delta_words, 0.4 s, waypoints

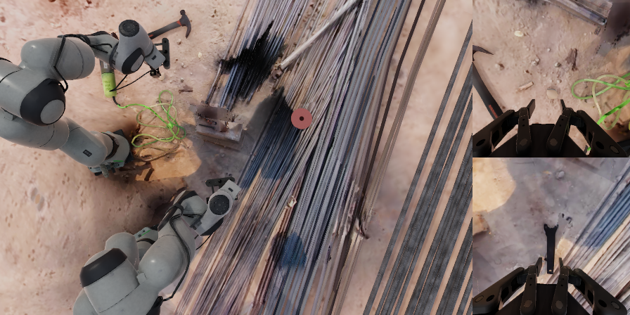R -55 1268 -95, 0 100 0, 99 0 13, 41. L -359 1229 512, 0 100 0, 6 0 -100, 60. Camera 1305, 1 100 7, 100 -1 0

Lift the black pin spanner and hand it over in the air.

R up 2 near 1 tipaway 0 close 1 L left 5 up 4 near 6 tipaway 0 close 1
